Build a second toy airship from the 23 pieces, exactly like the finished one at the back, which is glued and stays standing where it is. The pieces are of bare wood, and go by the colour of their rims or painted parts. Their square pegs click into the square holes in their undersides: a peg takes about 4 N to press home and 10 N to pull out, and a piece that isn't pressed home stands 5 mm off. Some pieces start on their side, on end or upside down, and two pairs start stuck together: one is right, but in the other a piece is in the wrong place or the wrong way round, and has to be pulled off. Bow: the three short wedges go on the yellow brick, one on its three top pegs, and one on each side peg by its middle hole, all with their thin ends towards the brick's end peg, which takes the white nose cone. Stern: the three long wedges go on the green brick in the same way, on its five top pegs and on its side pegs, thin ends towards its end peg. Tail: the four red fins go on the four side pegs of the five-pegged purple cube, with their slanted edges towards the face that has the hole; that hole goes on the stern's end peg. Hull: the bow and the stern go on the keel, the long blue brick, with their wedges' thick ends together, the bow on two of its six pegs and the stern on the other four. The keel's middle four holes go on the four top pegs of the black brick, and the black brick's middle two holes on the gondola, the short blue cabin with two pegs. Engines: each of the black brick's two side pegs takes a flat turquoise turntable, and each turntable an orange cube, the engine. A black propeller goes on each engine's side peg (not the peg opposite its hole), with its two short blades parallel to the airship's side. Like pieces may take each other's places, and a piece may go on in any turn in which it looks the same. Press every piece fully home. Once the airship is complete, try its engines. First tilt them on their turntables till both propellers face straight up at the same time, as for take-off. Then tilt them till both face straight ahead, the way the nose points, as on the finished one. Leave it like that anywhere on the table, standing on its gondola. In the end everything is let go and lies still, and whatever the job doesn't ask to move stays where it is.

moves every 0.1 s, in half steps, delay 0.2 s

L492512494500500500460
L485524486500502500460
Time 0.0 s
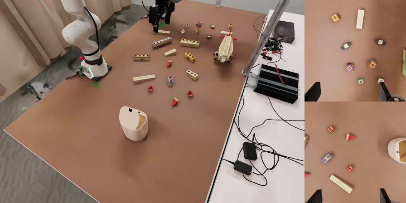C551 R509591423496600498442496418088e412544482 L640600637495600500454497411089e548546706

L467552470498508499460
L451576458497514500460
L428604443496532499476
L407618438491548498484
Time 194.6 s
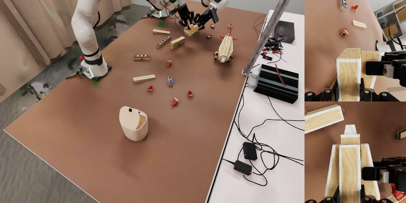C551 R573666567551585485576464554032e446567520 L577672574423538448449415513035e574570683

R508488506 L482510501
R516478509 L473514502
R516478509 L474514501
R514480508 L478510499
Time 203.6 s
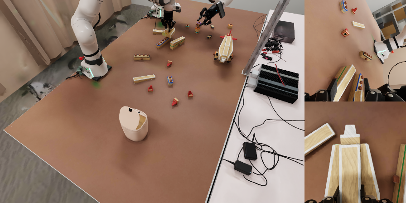C551 R530688597500600502579501439032e447571526 L591666583423537448450414514045e577570687

R503502500
R503502500
R503504500
R503504500
R503504500
R503502500
R503502500
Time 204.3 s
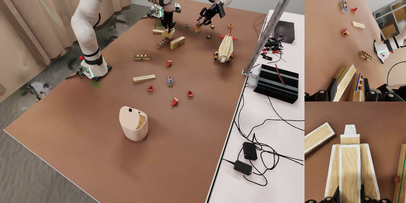C551 R530689597500600502579501439032e447571526 L591666583423537448450414514045e577570687

hold
R504502498
R504502498
R503504500
R503504500
R503504500
R503508500
R503510500
R501510498
R501510498
R500508500
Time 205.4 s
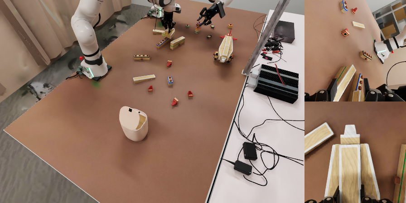C551 R530689597501600502579500439032e447571526 L591666583423537448450414514045e577570687

R500506500
hold
hold
hold
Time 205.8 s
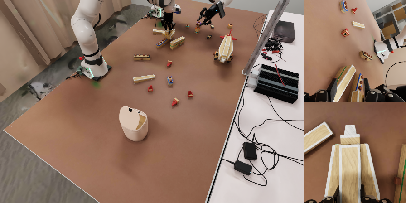C551 R530691597501600501579500439032e447572527 L591666583423537448450414514045e577570687

hold
hold
hold
R501506498
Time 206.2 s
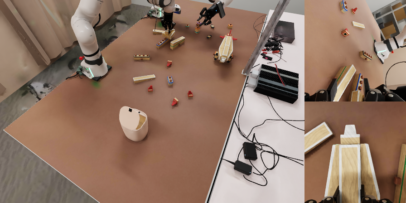C551 R530691597501600501579500439032e447572527 L591666583423537448450414514045e577570687

R500514497
R497522498
R495530496498500503490
R494536495
R492544494
R492548494
R490550493498500506490
R490548493498500506490
R490544493498500506490
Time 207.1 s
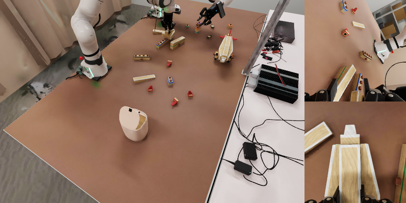C551 R530691597501600501579500438032e447572527 L591666583423537448450414514045e577570687

R494532495
R495522496498500503490
R498510499499500502490
R501498498500500500490
R501500498
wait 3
R500500500
R498500499
R498500499500500500514
R498500499500500500512
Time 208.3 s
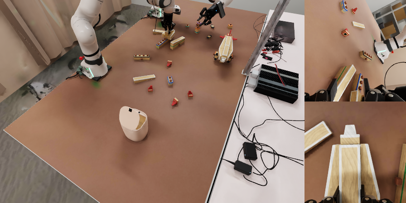C551 R530692597501600500579499438032e448572527 L591666583423537448450414514045e577570687

R498500499500500500512
R498500499500500500506
hold
hold
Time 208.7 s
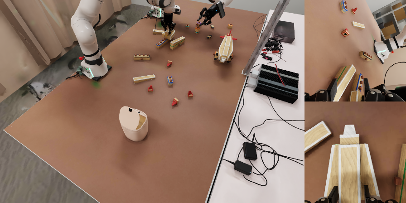C551 R530692597501600500579499438044e448572527 L591666583423537448450414514045e577570687

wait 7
R497484500
R497468500
R495430496
R492398491
R469390442499506502505
R445396396499510504505
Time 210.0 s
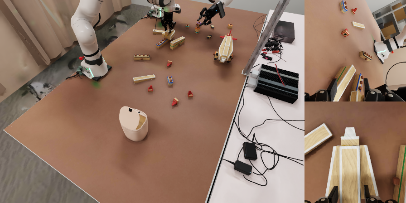C551 R530688597502600501579499438044e446570526 L591666583423537448450414514045e577570687

R420422353499516504500 L485504494501500496505
R400444330501522506500 L471508488502500494505
R389460324502524507500 L444516475506508475505
R387468328505524504500 L420518467512514457500
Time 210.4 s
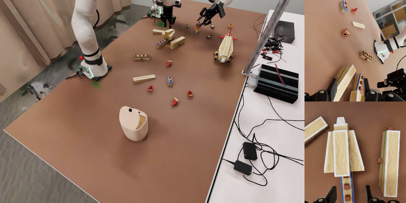C551 R528674584503600499576497435049e438560519 L590667583423537448450415514047e576569687

R390474330506522502500 L405518464521524436500
R393476332504522501500 L397516470528534419500
R396478332504520501500 L401510476533540412500
R399480334507518500500 L408506476533542412500
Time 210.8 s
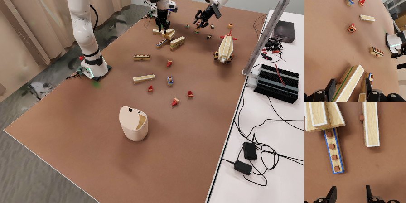C551 R515670558501600497566497425049e423548508 L581671577429554455435425514050e568565684

R401482338508518499500 L417508478535542416500
R404484341508518499500 L425512476537544418500
R406486342508518499500 L432518474540544420500
R406486345510518497500 L439518464542546424500
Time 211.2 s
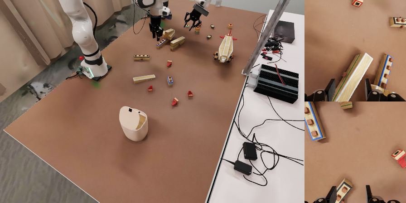C551 R502669532500600496557497418049e406542499 L564672572453586481413456521050e552558680

R410490347510518497500 L445516454545546426500
R410492350508518496500 L450518447548548429500
R413498350506518495500 L456524442554546431500
R414502348506518495500 L460532437556544432500
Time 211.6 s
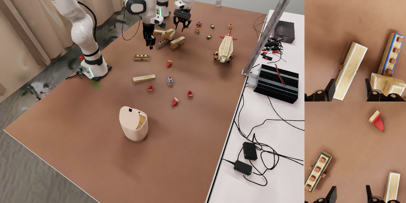C551 R490669506498600496546498411049e391541494 L549674571487599510409485539050e540559672

R415512346505516494500 L468536436556542435500
R420520347505514494500 L475540436555538436500
R436536379502510494500 L488544443548530443500
R452548414504504495500 L496548452542526451500
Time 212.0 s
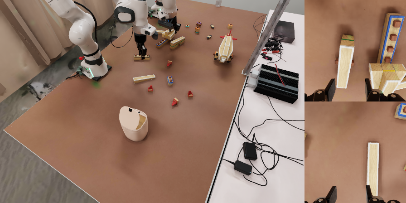C551 R477671481498600498535499406049e379542492 L538676568522590536420496560050e528575656

R474548458 L515546466528518463500
R490544483 L530540480515510474500
R500536493 L540524487505504484500
R505530494 L545504494501502488500
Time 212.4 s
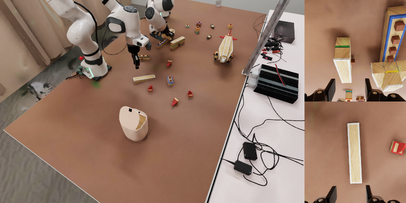C551 R470677468500600499529499404049e376543492 L533684565545574550428496570050e516600643

R505524494 L542490494498502489500
R503518492 L538490496498502489500
R503512492 L532494497498504489500
R502508494 L530498500498504489500
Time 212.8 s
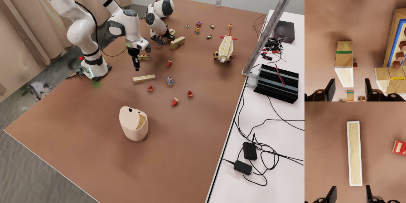C551 R469682468500600499530499404049e380542491 L536689565546573552428496569050e516606641

R504504495 L530498500498504489500
R505504494 L530496500498504489500
R505504494 L530494500498504489500
R504504495 L530492500497504488500
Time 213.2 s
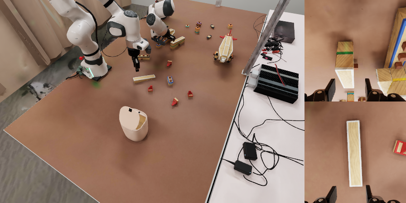C551 R469682468500600499530499404049e381542491 L537690566545573552428496569050e516605642

R502504494 L528490499497504488500
R502502497 L527488498497504488500
L527488498497502488500
L525488496497502488500
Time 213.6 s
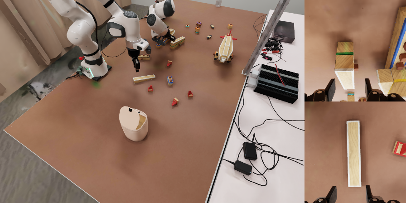C551 R469683467500600499532499405049e382542491 L537691566545573552428495570050e517604642

R503498502 L525488496497502488500
R503498502 L520492497497502490500
R503498502 L511494498498500493500
R503498502 L506496499
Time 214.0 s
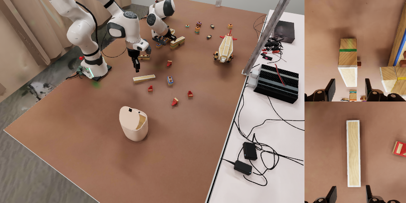C551 R469683467500600499532500405049e382542491 L540690566548572551429498571050e517603642

R503498502
R503498502
hold
hold
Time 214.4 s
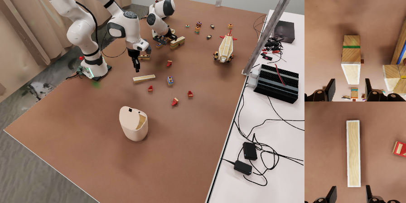C551 R469683467500600499532499405049e382542491 L541689566550571550429500570050e517602642

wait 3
R508508503
R515516506
R538536513
R558554519
R570584523
R578610523
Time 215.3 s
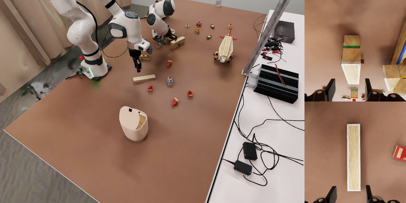C551 R472684468501600499533499406049e387541490 L541689566550571550429500570050e517602642

R555612516
R534604508
R518580503
R509554502
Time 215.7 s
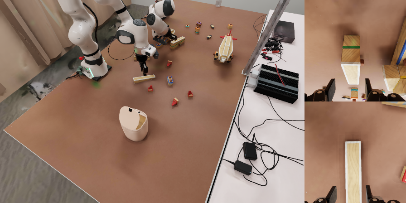C551 R481697471501600500533499405049e408543489 L541689566550571550429500570050e517602642

R506532502
R505518504
R502512504
R502512504
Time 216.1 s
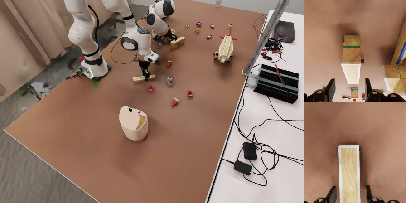C551 R483707471499600499532499405049e422546489 L541689566550571550429500570050e517602642

R499508504
R500506503
hold
hold
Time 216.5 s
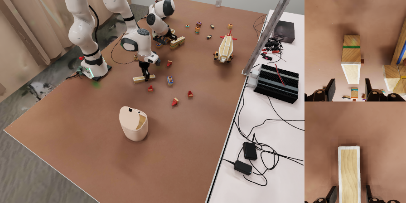C551 R483709471499600499532499405049e424547489 L541689566550571550429500570050e517602642

hold
hold
hold
hold
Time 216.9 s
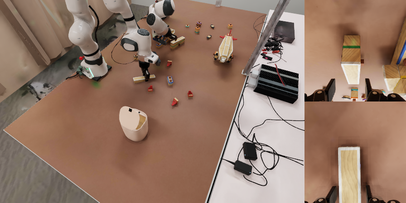C551 R483709471499600499532499405049e424547489 L541689566550571550429500570050e517602642

R496500499501500498460 L502508504
R496500499500500500460 L507516508
R494500501500500500460 L517528518
R494500501500500500467 L524538528
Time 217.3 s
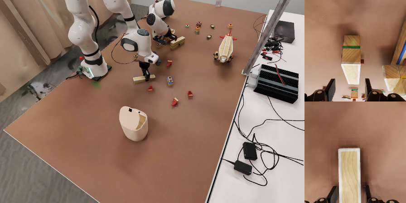C551 R484709471500600500532500405040e424547488 L541689566550571550429500570050e517603642

R494500501500500500467 L529542534
R494500501500500500467 L532538541
R494500501 L529528542
R494500501 L527518540
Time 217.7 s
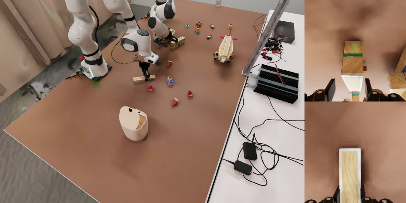C551 R484709471500600500532500405032e424547488 L544696567550571550429500571050e518602642

R494500501 L521508536
R494500501 L516502532
R494500501 L511494526
R494500501 L506490522
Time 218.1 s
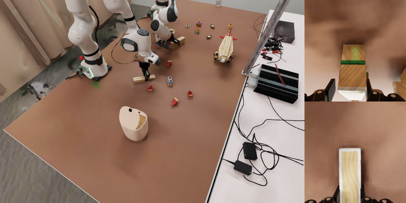C551 R484709471500600500532500405032e424547488 L547701571550571550429500570050e520601642

R494500501 L504488518
R494500501 L504488515
R494500501 L504490515
R494500501 L504490515
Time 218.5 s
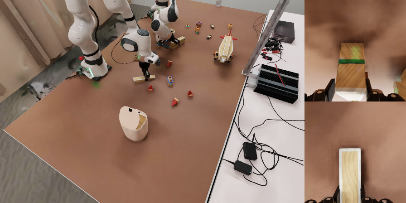C551 R484709471500600500532500405032e424547488 L548701572550571550429500570050e520599643

R494500501 L502492517
R494500501 L500496517
R494500501 L498502513
R494500501 L496508509
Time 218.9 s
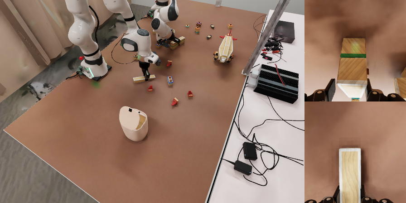C551 R484709471500600500532500405032e424547488 L549699572550571550429501570050e521597644

R494500501 L495508504
R494500501 L497506500
R494500501 L500504497
R494500501 L501502496
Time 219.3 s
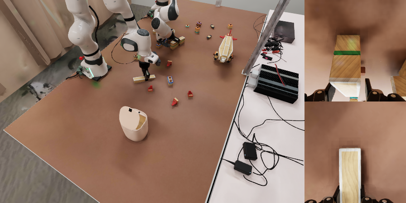C551 R484709471500600500532500405032e424547488 L548700574550571550429500570050e521595644

R494500501 L501502496
R494500501 L501502496
R494500501 L501502496
R494500501 L499500494
R494500501 L499500494
R494500501 L499500494
R494500501 L499500494
R494500501 L501502496
R494500501 L500502497
R494500501
R494500501
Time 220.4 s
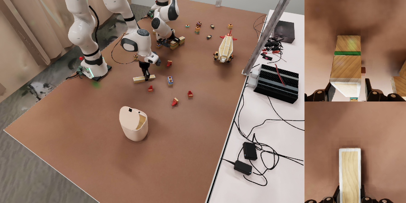C551 R484709471500600500532500405032e424547488 L548700574550571550429500570050e521595644

R494500501
R494500501
R494500501
R494500501
R494500501
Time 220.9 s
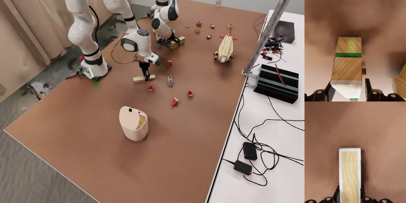C551 R484709471500600500532500405032e424547488 L548700573550571550429500570050e521596644

R494500501
R494500501
R494500501 L500498503503500500460
R494500501 L500498503503500500460
R494500501 L499498502501502498460
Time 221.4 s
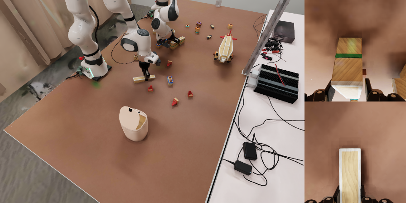C551 R484709471500600500532500405032e424547488 L548700573550571550429500570049e521596644

R494500501 L500500500500502500468
R494500501 L500500500500502500468
R494500501 L500500500500502500468
R494500501
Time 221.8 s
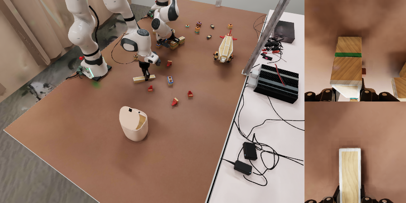C551 R484709471500600500532500405032e424547488 L548700574550571550429500570032e521596644

R494500501
R494500501
R494500501
R494500501
R494500501
R494488501
R494476501
R494448501 L500484500
R494418501 L502470501
R502380524496478495490 L501436498497498500490
R511352546496456489490 L500402497495496504490
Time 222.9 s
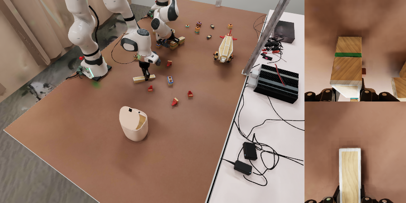C551 R484708472500600500533500405032e422547489 L548700573550571550429500571032e521596644

R515356564492436484490 L498400486478486519490
R512370577490420483490 L494410481463474532490
R509392582486412482490 L491438478452464547490
R509408582484410485490 L492460484446456555490
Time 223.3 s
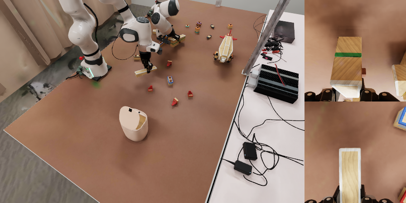C551 R488692477505600498553496415032e407542490 L548691569548575546429503570032e522590646

R512416581481410486490 L490474487447450558490
R517416580478408486490 L482480487450448557490
R522416581475408486490 L475482484453448560490
R523416582472410487490 L471482478456448559490
